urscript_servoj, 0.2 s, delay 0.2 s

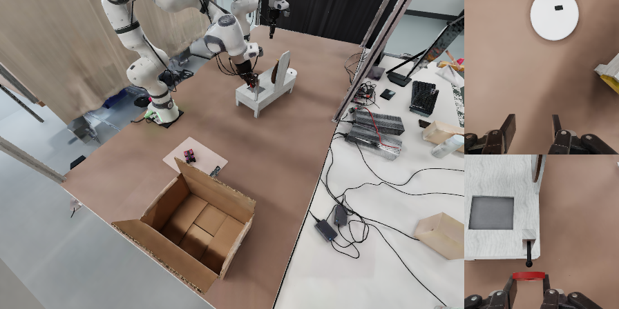R joints 5 -12 18 -140 29 145 -74, 480 -287 269, 22 33 -92, 95 -27 13, 33. L joints -22 -25 -11 -146 -4 120 -56, 337 315 273, 0 0 -100, 45 -89 0, 44. Camera 853 -1111 864, -31 50 -81, 86 51 -2
servoj([0.0828, -0.2157, 0.3224, -2.4505, 0.5089, 2.5294, -1.2922]) # right
rq_move(158) # right
servoj([-0.3898, -0.4388, -0.1864, -2.5468, -0.0733, 2.0986, -0.9718]) # left
rq_move(127) # left

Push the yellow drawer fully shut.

rq_move(254) # right
servoj([-0.3735, -0.5275, -0.1818, -2.6227, -0.0868, 2.0827, -1.0151]) # left
rq_move(128) # left
